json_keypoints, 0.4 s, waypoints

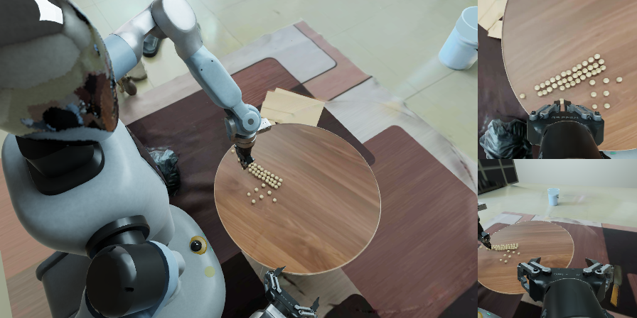R 307 -323 266, 79 23 -57, 27 -96 -1, 104. L 420 140 44, 0 0 -100, -9 -100 0, 10. Camera 83 -387 1152, 26 44 -86, 86 -51 0
{"right": {"points": [211.9, -350.2, 334.3, 289.8, -263.2, 266.7, 323.4, -382.2, 265.4]}, "left": {"points": [420.3, 140.1, 164.5, 418.7, 125.2, 44.4, 421.4, 155.1, 44.5]}}

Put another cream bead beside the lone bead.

{"left": {"points": [422.7, 32.9, 164.8, 421.8, 20.4, 44.8, 423.9, 45.0, 44.7]}}
